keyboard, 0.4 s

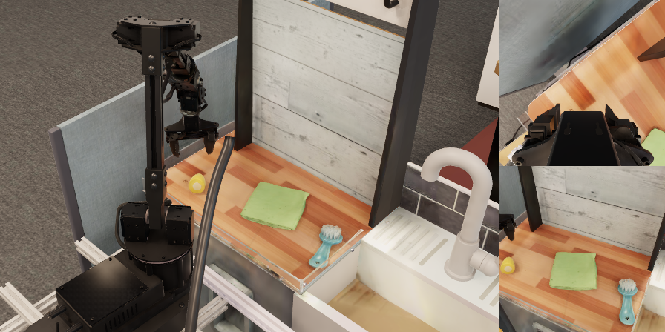R -106 713 999, -2 99 16, 99 0 15, 49. Camera 778, 0 60 80, 100 0 0

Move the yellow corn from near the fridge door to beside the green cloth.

> d2 f18 s21 k4 e4
